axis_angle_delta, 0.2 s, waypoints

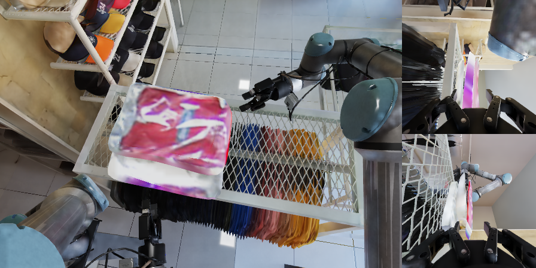R 523 -19 101, -56 82 6, 2 -5 100, 66. L 151 228 73, 96 28 3, -3 0 100, 77. Camera 59 1 782, 43 14 -89, 16 -98 -8

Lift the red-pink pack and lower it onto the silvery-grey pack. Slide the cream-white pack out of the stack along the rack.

right position: 0.0 0.0 0.0; gripper: 6.7
left position: 0.3 0.0 0.0; rotation: -0.02 0.03 -1.00 1.3; gripper: 7.8
